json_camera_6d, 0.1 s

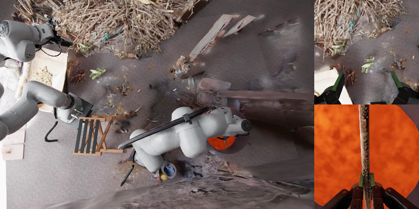R 509 196 1202, -1 22 98, 97 -22 6, 16. L -581 -407 972, 23 -25 94, 88 47 -9, 91. Camera 1424, 0 -21 -98
{"right": {"position": [0.509, 0.196, 1.202], "rotation": [-0.231, -0.950, 0.209, 0.973, -0.224, 0.055], "gripper": 0.016}, "left": {"position": [-0.581, -0.407, 0.972], "rotation": [0.421, -0.847, -0.324, 0.878, 0.471, -0.090], "gripper": 0.091}}

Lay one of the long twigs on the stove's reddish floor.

{"right": {"position": [0.507, 0.196, 1.200], "rotation": [-0.230, -0.951, 0.207, 0.973, -0.223, 0.056], "gripper": 0.033}, "left": {"position": [-0.581, -0.407, 0.972], "rotation": [0.421, -0.847, -0.324, 0.878, 0.471, -0.090], "gripper": 0.091}}
